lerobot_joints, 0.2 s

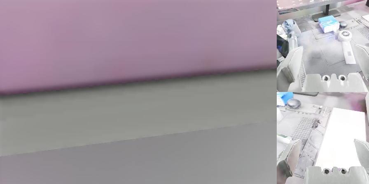R joints 45 -20 15 -56 9 26 -2, 194 -124 114, 91 20 -36, 22 -97 2, 84. L joints 18 23 72 -37 -17 49 -84, 174 274 184, 89 -38 -25, -38 -92 3, 84. Camera 636 -47 394, -82 19 -54, 23 97 0
{"right_j1.pos": 44.6, "right_j2.pos": -19.8, "right_j3.pos": 15.4, "right_j4.pos": -55.8, "right_j5.pos": 9.5, "right_j6.pos": 25.6, "right_j7.pos": -2.0, "right_grip.pos": 100, "left_j1.pos": 18.3, "left_j2.pos": 23.1, "left_j3.pos": 71.6, "left_j4.pos": -37.1, "left_j5.pos": -17.5, "left_j6.pos": 48.6, "left_j7.pos": -84.3, "left_grip.pos": 100}

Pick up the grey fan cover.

{"right_j1.pos": 18.8, "right_j2.pos": -51.4, "right_j3.pos": 29.6, "right_j4.pos": -59.5, "right_j5.pos": 47.9, "right_j6.pos": 30.3, "right_j7.pos": -41.5, "right_grip.pos": 100, "left_j1.pos": 18.3, "left_j2.pos": 23.1, "left_j3.pos": 71.6, "left_j4.pos": -37.1, "left_j5.pos": -17.5, "left_j6.pos": 48.6, "left_j7.pos": -84.3, "left_grip.pos": 100}
